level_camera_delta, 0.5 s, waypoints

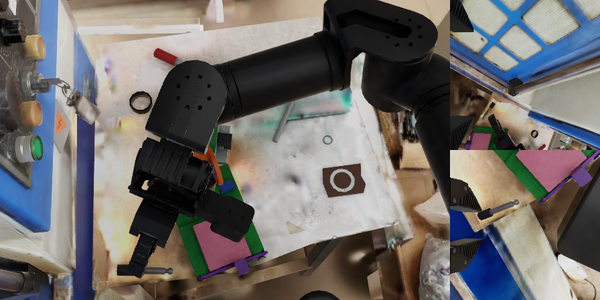R -134 904 170, -27 93 -25, -30 -33 -90, 39. L -209 511 -73, -32 84 44, 81 0 59, 108. Camera 1039, 0 93 37, 100 0 0

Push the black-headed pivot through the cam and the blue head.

R453575498540467503501 L500500500500500500501
